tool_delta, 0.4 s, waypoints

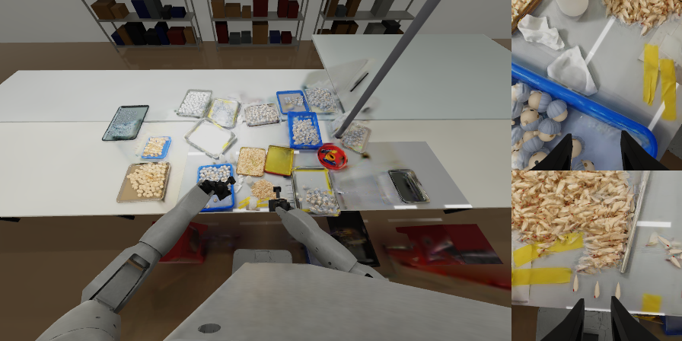R 117 911 262, -7 92 39, 100 5 6, 21. L -168 885 331, 38 89 24, 54 0 -84, 38. Base. Head 0 62. Camera 983, 0 88 48, 100 0 0

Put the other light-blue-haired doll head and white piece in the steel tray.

R474471522500497502501 L436470502501493497501 B500500500
